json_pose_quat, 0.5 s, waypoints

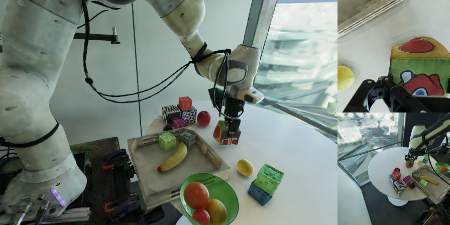R 648 4 79, 0 2 -100, 45 89 1, 71. Camera 183 -449 488, 33 81 -48, 93 -36 3
{"arm": {"position": [0.648, 0.004, 0.079], "rotation": [0.003, -0.229, -0.973, -0.007], "gripper": 0.071}}

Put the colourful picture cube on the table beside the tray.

{"arm": {"position": [0.663, 0.006, 0.055], "rotation": [0.000, -0.222, -0.975, -0.001], "gripper": 0.031}}
